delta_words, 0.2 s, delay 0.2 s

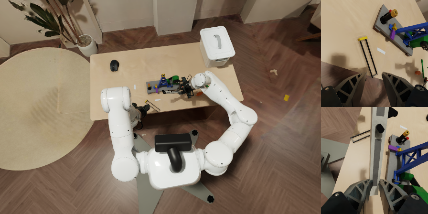R 119 1137 516, -53 84 6, -29 -25 92, 17. L -96 1176 400, 38 76 52, 69 -61 39, 26. Camera 1280, 0 94 33, 100 0 0

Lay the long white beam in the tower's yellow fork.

R left 36 up 16 near 12 ccw 3 tipleft 8 close 17 L right 22 up 12 away 2 tipnear 7 ccw 3 tipright 10 open 1
